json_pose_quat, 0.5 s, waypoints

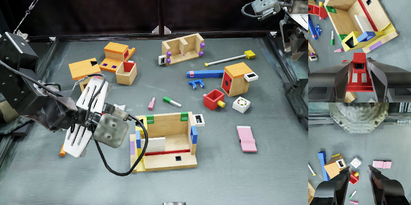R -3 -311 209, 1 1 -100, -100 0 -1, 29. L -168 111 138, 42 -46 -78, -71 37 -60, 20. Camera -562 8 586, 72 3 -70, 1 -100 -3
{"right": {"position": [-0.003, -0.311, 0.209], "rotation": [0.004, -0.706, 0.708, 0.000], "gripper": 0.029}, "left": {"position": [-0.168, 0.111, 0.138], "rotation": [0.079, -0.459, 0.825, -0.321], "gripper": 0.020}}

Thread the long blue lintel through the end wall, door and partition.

{"right": {"rotation": [0.005, -0.706, 0.709, 0.000]}, "left": {"position": [-0.235, 0.080, 0.145], "rotation": [0.090, -0.321, 0.919, -0.211], "gripper": 0.000}}
